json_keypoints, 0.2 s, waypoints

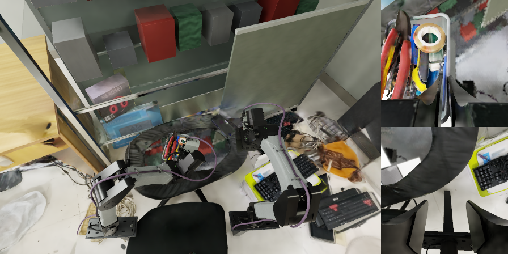R 274 -287 558, 40 2 -92, 5 -100 0, 56. L 304 -20 477, 88 -10 -46, -21 -96 -19, 8. Camera -150 -11 1383, 56 -4 -83, -5 -100 1
{"right": {"points": [225.6, -290.1, 667.8, 272.1, -249.7, 558.1, 275.7, -325.2, 557.9]}, "left": {"points": [198.2, -7.8, 532.4, 301.0, -33.4, 474.3, 306.8, -6.5, 479.5]}}

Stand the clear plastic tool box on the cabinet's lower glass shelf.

{"right": {"points": [225.8, -290.1, 667.9, 272.1, -250.1, 558.1, 275.6, -324.8, 557.9]}, "left": {"points": [198.4, -7.1, 523.3, 300.9, -32.0, 464.4, 306.7, -5.1, 469.8]}}
